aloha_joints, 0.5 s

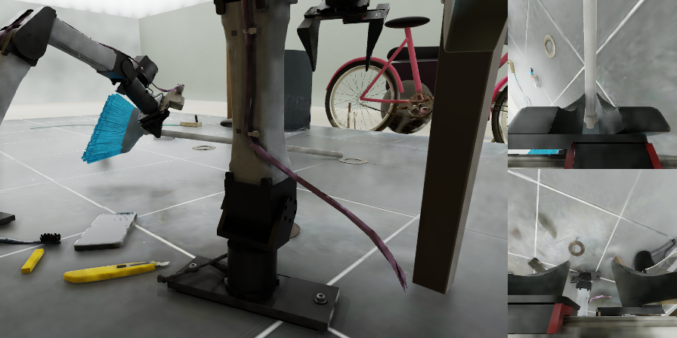R joints -11 86 110 -88 -4 -9, 273 -358 302, 44 -1 -90, -2 -100 0, 87. L joints -6 121 99 -26 8 62, 555 260 112, 64 -21 -74, -75 -39 -53, 21. Camera -363 -467 263, 89 38 -24, 39 -92 0
[-0.101, 2.111, 1.725, -0.456, 0.146, 1.083, 0.24, -0.194, 1.504, 1.928, -1.540, -0.074, -0.162, 1.00]

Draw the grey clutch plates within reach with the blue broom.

[-0.083, 2.108, 1.815, -0.477, 0.174, 1.154, 0.00, -0.194, 1.504, 1.928, -1.540, -0.074, -0.162, 1.00]
